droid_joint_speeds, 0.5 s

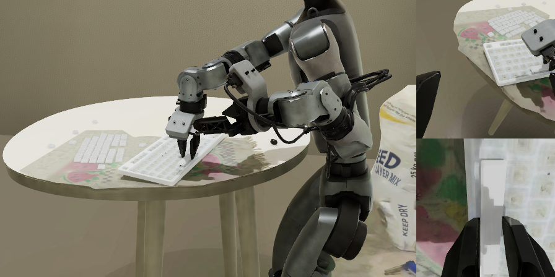R joints -91 19 64 54 -15 69 70, 269 73 29, 8 -4 -100, 99 -6 8, 15. L joints 13 18 79 -40 -24 50 -84, 151 282 174, 89 -36 -26, -36 -93 7, 82. Camera -86 1163 423, 26 -92 -30, -96 -27 0

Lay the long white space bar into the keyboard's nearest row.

[0.00, 0.00, 0.00, -0.01, 0.00, 0.00, 0.00, 1.00, 0.00, 0.00, 0.00, 0.00, 0.00, 0.00, 0.00, 0.00]
